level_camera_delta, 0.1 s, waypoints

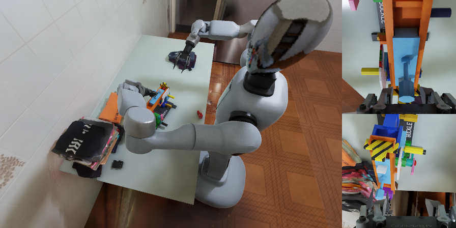R 46 708 845, -44 59 -68, 88 15 -45, 58. L -109 785 715, 34 71 62, -88 0 48, 41. Camera 1041, 0 82 57, 100 0 0

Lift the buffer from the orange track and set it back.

R500500500500499500501 L500500501500500501507
